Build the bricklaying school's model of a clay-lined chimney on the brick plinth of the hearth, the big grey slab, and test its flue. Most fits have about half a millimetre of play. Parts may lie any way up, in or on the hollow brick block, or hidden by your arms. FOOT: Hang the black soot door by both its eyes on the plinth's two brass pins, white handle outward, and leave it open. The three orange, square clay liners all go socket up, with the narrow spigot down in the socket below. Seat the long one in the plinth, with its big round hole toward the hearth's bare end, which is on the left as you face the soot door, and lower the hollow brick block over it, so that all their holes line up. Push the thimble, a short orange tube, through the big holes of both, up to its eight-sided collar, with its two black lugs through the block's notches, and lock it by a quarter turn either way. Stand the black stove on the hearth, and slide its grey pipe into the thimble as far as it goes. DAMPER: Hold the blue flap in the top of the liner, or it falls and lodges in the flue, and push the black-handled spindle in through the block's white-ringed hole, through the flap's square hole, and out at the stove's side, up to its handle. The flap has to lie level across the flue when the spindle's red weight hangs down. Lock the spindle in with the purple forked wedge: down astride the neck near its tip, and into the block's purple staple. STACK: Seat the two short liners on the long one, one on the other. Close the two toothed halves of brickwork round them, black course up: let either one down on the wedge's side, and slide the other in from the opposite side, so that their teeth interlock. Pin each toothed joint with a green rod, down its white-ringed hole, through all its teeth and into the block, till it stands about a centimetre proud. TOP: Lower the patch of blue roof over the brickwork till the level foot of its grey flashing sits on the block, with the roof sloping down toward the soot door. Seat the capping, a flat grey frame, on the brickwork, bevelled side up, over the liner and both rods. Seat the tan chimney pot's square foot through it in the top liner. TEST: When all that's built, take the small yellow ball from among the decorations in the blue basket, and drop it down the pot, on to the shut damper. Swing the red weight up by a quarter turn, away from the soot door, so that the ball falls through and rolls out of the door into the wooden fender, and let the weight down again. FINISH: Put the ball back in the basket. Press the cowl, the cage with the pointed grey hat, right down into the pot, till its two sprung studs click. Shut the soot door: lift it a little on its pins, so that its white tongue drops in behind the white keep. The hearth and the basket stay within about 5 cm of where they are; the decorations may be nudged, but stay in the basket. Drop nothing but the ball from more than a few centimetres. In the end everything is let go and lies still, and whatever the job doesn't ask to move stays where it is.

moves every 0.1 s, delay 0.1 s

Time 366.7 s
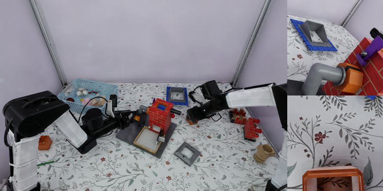C540 R563660395478585548591500541084 L489638382576505565557447437049

R495513505
R495512504
R495512504499498499500
R495511503
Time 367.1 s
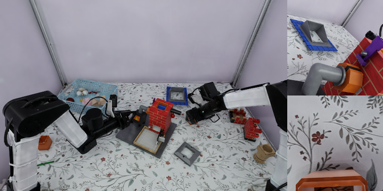C540 R563663396479586546591500541084 L489638382576505565557447437049

R496510502
R496507502
R497504502
R497505502
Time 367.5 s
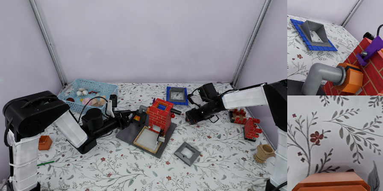C540 R563665396479586546591501541084 L489638382576505565557447437049

R497505501
R496505501
R497504501
R498502501
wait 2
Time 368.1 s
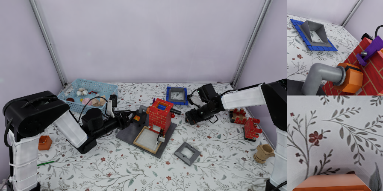C540 R563666396479587545591500541084 L489638382576505565557447437049

hold
hold
hold
R500500500500500500460
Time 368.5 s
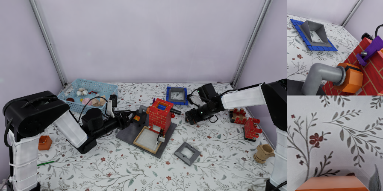C540 R563666397479586546591500542084 L489638382576505565557447437049

R500500500500500500460
R500500500500500500465
R500500499500500500487
R500500499500500500487
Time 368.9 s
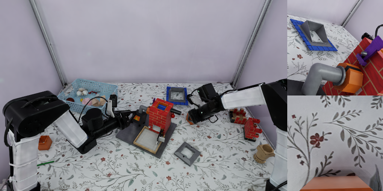C540 R563666397479586546591500542048 L489638382576505565557447437049

R500500499500500500487
R501500497498500499490 L498506497494501500500
R502499494497500499490 L497511495488501501500
R502491494497500499490 L493508488481502501500
R502484494 L489502483476502500500
R500470497502500500490 L484487479475503498507
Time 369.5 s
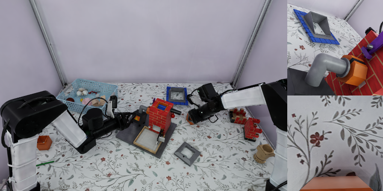C540 R563666396479587545591500542048 L488640381576512564557442442049

R498456499506500501490 L481481479475502496507
R497443497511501503490 L479483481474502496508
R497433496514501503490 L479487481472502497500
R498433492516502503490 L481491484471503497506
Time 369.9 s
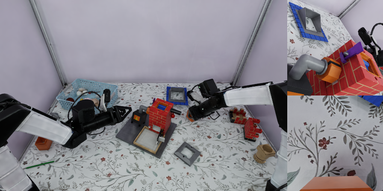C540 R561656396477584549590500543048 L483628376578516561552429452058

R499440485515503503490 L482490486471503497500
R499450479513503502490 L485486490472503496506
R498456477512504503490 L488480493473503494500
R496459478512505503490 L490479494473503494506
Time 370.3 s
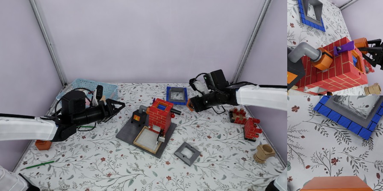C540 R558637394473574562590496544048 L477621374579525556548418469065

R495460479512505504490 L490480494472503493500
R493462480513506505490 L491480494471502493505
R492464481513506506490 L491480493471502492500
R489466482513506507490 L493479493471502492500
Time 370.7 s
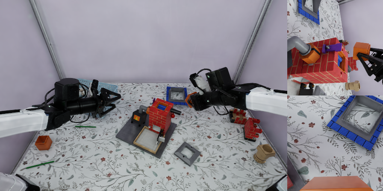C540 R553625387470565570589493545048 L474613374581530550541410488071

R487466483514506508490 L495479493471502491500
R484465485515507510490 L498481491471501491500
R482464486515507511490 L500482489471501490500
R479463488516508514490 L503487485472501491500
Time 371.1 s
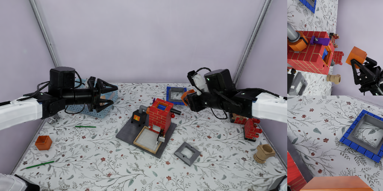C540 R546616381466555576589492545048 L473605374584534543533406509072

R477463489516508516490 L505489483473501491500
R485470493513508515490 L505492485478501492500
R483470493513508516490 L508492482480501493500
R481470494513507518490 L509491479482501493500
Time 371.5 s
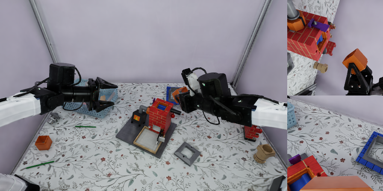C540 R535609376462542582590496544048 L473603372586536536526408531072

R478471492513507519490 L511489477484501493500
R472475490511505520490 L511490476487502493500
R470480492510505521490 L510494476488503495500
R470485492509504521490 L509500476489503496500
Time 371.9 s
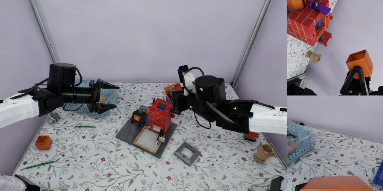C540 R525600372456526586590504544048 L476601367588535532520412542072

R468487491508504522490 L508505478491503498500
R468488490508503524490 L506508479492504499500
R474489492507503522490 L504507485494503499500
R474491492507503524490 L501505490496502500500
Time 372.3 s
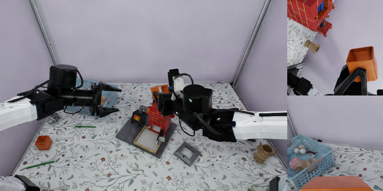C540 R512599368451513586587514547048 L479600361590535528519414547072

R474491491507503526490 L500505492497502500500
R474494491507502528490 L500503494
R475497490507501529490 L500504494
R483497493507501529490 L500504494497502500500
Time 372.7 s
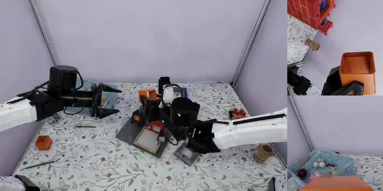C540 R500601364449499586583526550048 L479601361590535527519414548072

R488497495506502528490 L500504494497502500500
R497492497505502523490 L500504494
R500493498503502518490 L500503495
R502492499502501515490 L500502497
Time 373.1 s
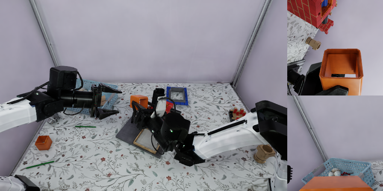C540 R494605362449487585577537552048 L479601360590535526519415549072

R502496499501501513490 L501502498
R500503499501501510490 L500501499
R500503499500501507490
R500501500500501506490
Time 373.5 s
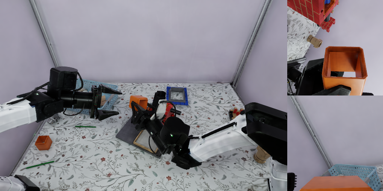C540 R493606362451481585574541552048 L479602359590535524520415550072

R501500500499501505490
R501501501499501504490
R500504501499501503490
R500502501499500503490
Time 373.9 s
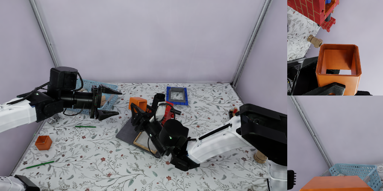C540 R493608362451481585574542552048 L479602359590536524520416550072

R501500501499500504490
R501497500499500504490
R501496500499500504490
R501496500499500504490
R501496500500500504490
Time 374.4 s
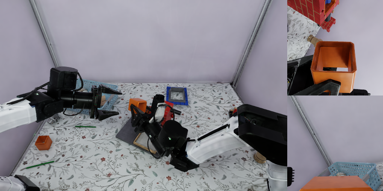C540 R492609362451481585574542552048 L479602359590536524520416550072

R501496500500501504490
R501497500500501503490
hold
hold
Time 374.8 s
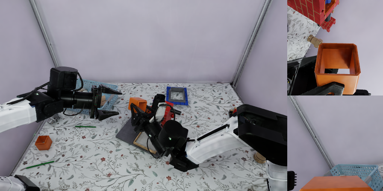C540 R493608362452480585573544552048 L479602359590536524520416550072

hold
hold
hold
hold
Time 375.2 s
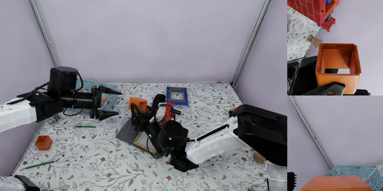C540 R493608362452480585573545552048 L479602359590536524520416550072

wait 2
L504498505502498499506
L508497509503497499506
L516499511503497498511
L524503513503497499508
L528507515502498499505
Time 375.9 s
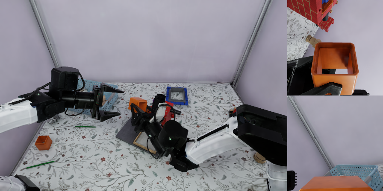C540 R493608362452480585573545552048 L482602359590535525519415549082

L527506515502497499500
L520499515503497498500
L517494514504497498500
L515492513504497497500
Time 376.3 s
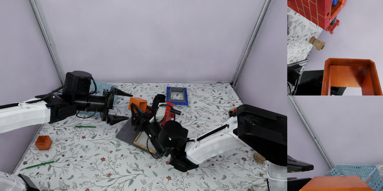C540 R493608362452480585573545552048 L488607360590537523521417551085

L515492512504498498500
L515492511504499498500
L513491511504499498500
L513491510504499498500
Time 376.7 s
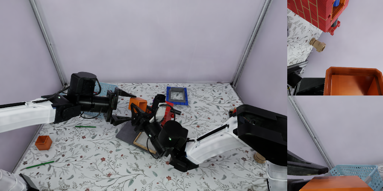C540 R493608362452480585573545552048 L491609361590538523522417552085

L513492509503499498500
L512492509503499498500
L510491509503499498500
L507489509504498498500
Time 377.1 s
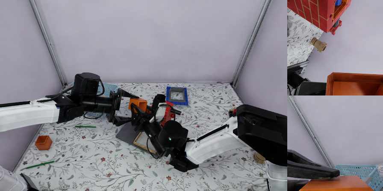C540 R493608362452480585573545552048 L494610361590538522522418552085

L506488509504498497500
L506488509504498497500
L506488509504499497500
L505490508503499498500
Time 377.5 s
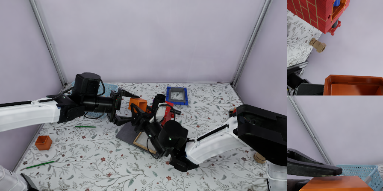C540 R493608362452480585573545552048 L494610362590537523522417551085

L503493505
L501498502
hold
hold
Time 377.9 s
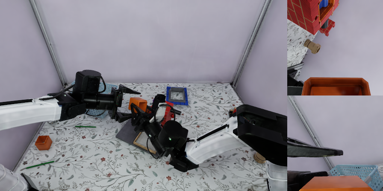C540 R493608362452480585573545552048 L495607363590535525520415549085

hold
L500501500500500500460
L500501499500500500460
L500501500500500500465
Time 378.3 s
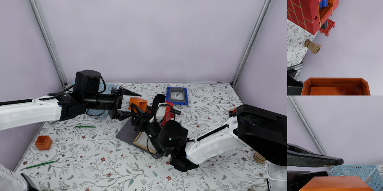C540 R493608362452480586573545551048 L495607363590535525520415549059

L500500500500500500487
L500501500500500500487
L500500500500500500488
R500501500500500499514
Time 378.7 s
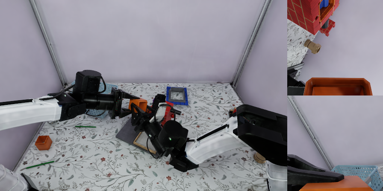C540 R493608362453479586573545551048 L495607363590536525520415549048

R500501500500500500514
R500501500500500500513
hold
R503500499
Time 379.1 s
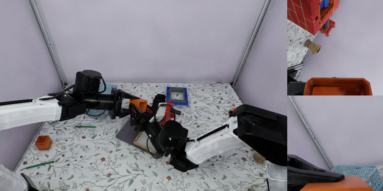C540 R493608362453480586573545551061 L495607363590536525520415549048

R507498497500501501500
R511499490500502502500
R515501483500502502500
R519505476499501501500
R522507474498500500500
R525507478496500499500
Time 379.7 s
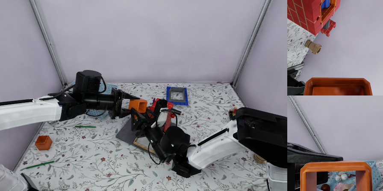C540 R494611357452481586573545551061 L495608363590536525520416550047

R528506484495500500500
R533504493493501501500
R537506500491502501500
R539510502489502500500
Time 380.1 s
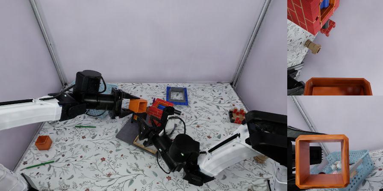C540 R501615352450487586574544550061 L495607363590536525520415549047

R540514503487502499500
R544520504486502497500
R545524504485501496500
R547525503484501495500
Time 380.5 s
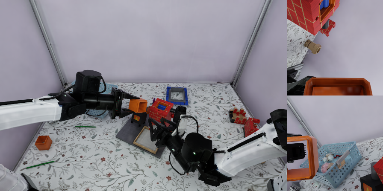C540 R512617351451496587575549544061 L495607363590536525520415549047

R548526502484500495500
R537522501487500496500
R537519501488501497500
R536517501490501498500
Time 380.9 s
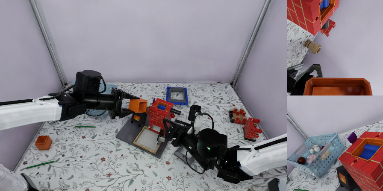C540 R524620352452507588577552538061 L495607363590536525520415549047

R536513502492502499500
R532506503495503501500
R519506501496502501500
R511510499497501500500
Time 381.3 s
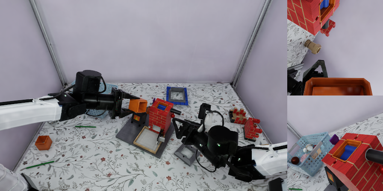C540 R533620353454511588577554533061 L495607363590536525520415549047

R508511499497500499500 L499505501503500504490
R508510499 L498509503507500508490
R508509500 L499511506512501513490
R508508500 L501512508516501518490
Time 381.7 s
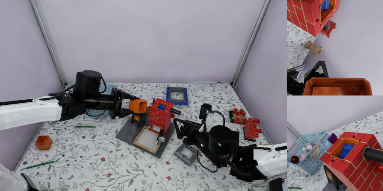C540 R533621353454513588577554533061 L495608363589537526522415547047

R507506500 L504509511519502520490
R504502500 L506510512521502522490
L506510513521503524490
L505510513522503525490
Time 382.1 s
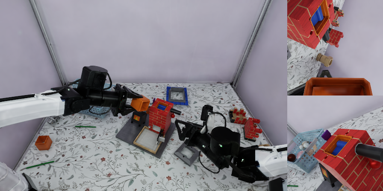C540 R535623353454514588578554532061 L498607366584544531534411531047

L505508514522503525490
L504508514522502525490
L505508514522502525490
L504507514522502525490
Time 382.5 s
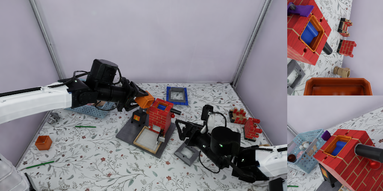C540 R535623353454514588578555531061 L502605369577551538551415511047

L504506515523502525490
L504505516523502525490
L505504516523502525490
L505504516523502524490
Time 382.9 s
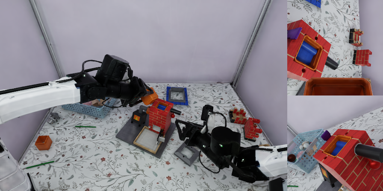C540 R535623353454514588578555531061 L507604372569555547565425492047

L505504516523502524490
L504504516523502524490
L505503516523502523490
L506503515522502523490
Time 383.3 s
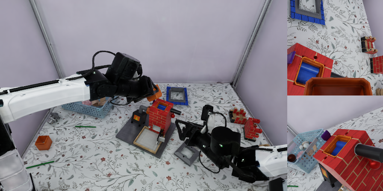C540 R535623353454514588578555531061 L511602375561555556576440475047

L505504515522501522490
L506504515521501521490
L505506515521500521490
L506504515521500519490
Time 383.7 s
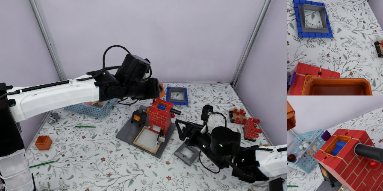C540 R535623353454514588578555531061 L515603378554553565584459463047

L507503515521500518490
L507502515521500517490
L507500516521500516490
L507501516521500515490
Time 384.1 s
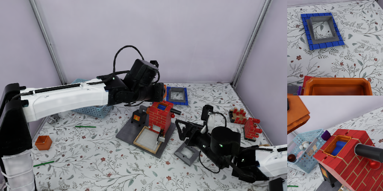C540 R535623353454514588578555531061 L518606380548550572587479456047

L507503514520500514490
L508505513519500513490
L507512510515500512490
L505519508512499511490
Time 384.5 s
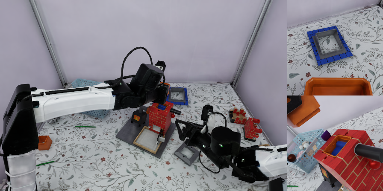C540 R535623353454514588578555531061 L521606382546542578587496451047

L501527506508499509490
L499530505505498508490
L498527504503498506490
L498523504502498505490
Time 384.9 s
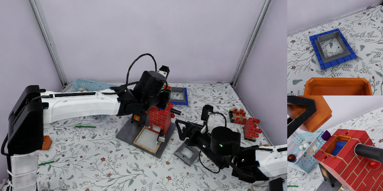C540 R535623353454514588578555531061 L523611383545539581587503450047

L496521502502498505490
L495521502501498506490
L495522502501498506490
L496520502501498506490
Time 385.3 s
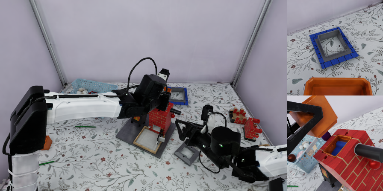C540 R535623353454514588578555531061 L523613384544539581587504450048

L495521501500498506490
L495522501500498507490
L494521501500498506490
L494519501500498506490
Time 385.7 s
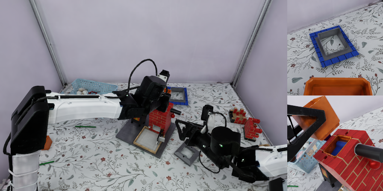C540 R535623353454514588578555531061 L523615384544539581587505450048

L494518501500498506490
L495515502501498506490
L495515502501498506490
L495515502501498505490
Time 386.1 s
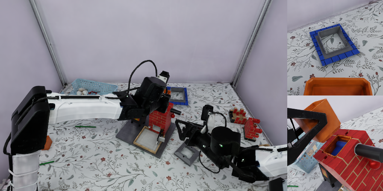C540 R535623353454514588578555531061 L523616383544539581587505451048

L496514501500499505490
L497510500500499503490
L499503500
hold
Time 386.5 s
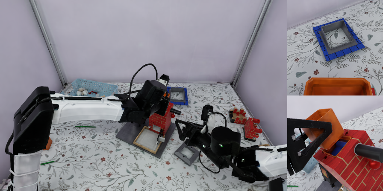C540 R535623353454514588578555531061 L522620384541541581587509452048

hold
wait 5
L500503500
L501507500
L501512500
